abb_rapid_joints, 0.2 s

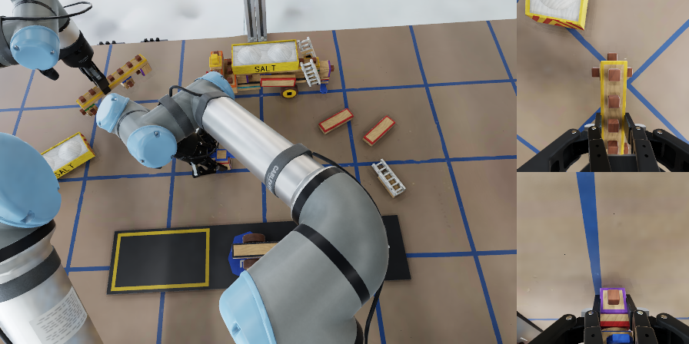R joints 129 -30 45 -82 -118 -44, 571 102 22, 0 -58 -81, 100 0 0, 32. L joints -76 -137 -60 -73 90 -121, 794 431 80, -1 -1 -100, 72 69 -1, 32. Camera 197 -27 807, 40 4 -92, -3 -100 -6
T_ROB_R: MoveAbsJ [129.1,-29.9,45.5,-82.4,-117.8,-44.3], vmax, fine, tool0;
T_ROB_R: g_MoveTo 31.7;
T_ROB_L: MoveAbsJ [-76.3,-136.8,-60.4,-72.5,89.9,-120.7], vmax, fine, tool0;
T_ROB_L: g_MoveTo 31.8;

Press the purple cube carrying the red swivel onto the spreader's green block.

T_ROB_R: MoveAbsJ [129.0,-29.8,45.2,-82.2,-117.8,-44.4], vmax, fine, tool0;
T_ROB_R: g_MoveTo 0.3;
T_ROB_L: g_MoveTo 0.2;
